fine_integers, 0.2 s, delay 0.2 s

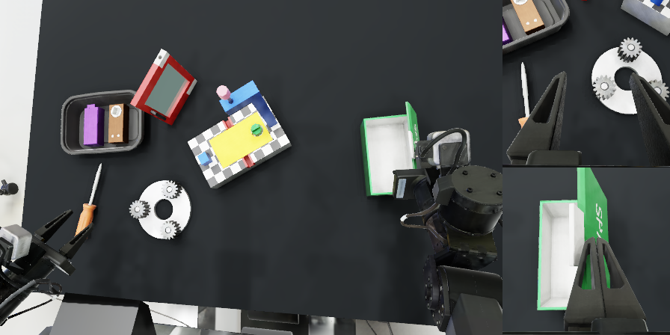R 389 -345 159, 76 3 -65, 5 -100 1, 0. L 257 273 176, 74 -35 -57, -42 -91 0, 49. Camera 299 -196 730, 11 22 -97, 2 -97 -22
38946,-34504,15920,-28396,-840,-13097,0,25737,27292,17631,25576,-5612,13358,4872

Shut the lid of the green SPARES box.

38413,-28025,12239,-28118,-1094,-13071,0,25728,27290,17625,25574,-5606,13349,4808
